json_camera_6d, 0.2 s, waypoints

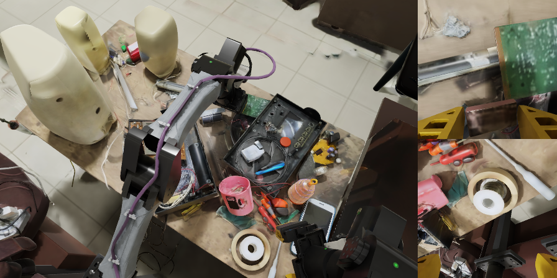R 157 233 542, -33 24 91, 20 96 -18, 72. L 68 -108 806, 27 15 95, 86 40 -31, 39. Camera 757, 0 -43 -90
{"right": {"position": [0.157, 0.233, 0.542], "rotation": [0.922, -0.127, 0.365, 0.203, 0.963, -0.177], "gripper": 0.072}, "left": {"position": [0.068, -0.108, 0.806], "rotation": [0.429, -0.903, 0.015, 0.861, 0.403, -0.310], "gripper": 0.039}}

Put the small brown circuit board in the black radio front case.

{"right": {"position": [0.156, 0.233, 0.542], "rotation": [0.923, -0.121, 0.364, 0.196, 0.965, -0.175], "gripper": 0.072}, "left": {"position": [0.099, -0.098, 0.755], "rotation": [0.468, -0.880, -0.085, 0.823, 0.469, -0.320], "gripper": 0.029}}
